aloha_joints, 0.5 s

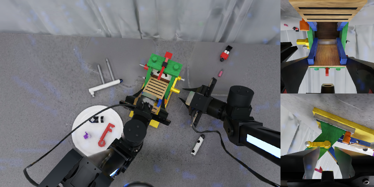R joints -4 120 52 28 -48 -60, 444 -156 98, 55 70 -46, -83 40 -38, 31. L joints -38 131 53 65 -13 -2, 441 -47 117, 88 -41 -25, 42 91 0, 70. Camera 235 0 768, 31 -1 -95, -2 -100 0
[-0.668, 2.284, 0.920, 1.133, -0.231, -0.039, 0.84, -0.071, 2.095, 0.906, 0.482, -0.829, -1.040, 0.37]

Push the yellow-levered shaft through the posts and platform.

[-0.667, 2.275, 0.927, 1.118, -0.228, -0.038, 0.81, -0.077, 2.080, 0.895, 0.472, -0.833, -1.045, 0.39]
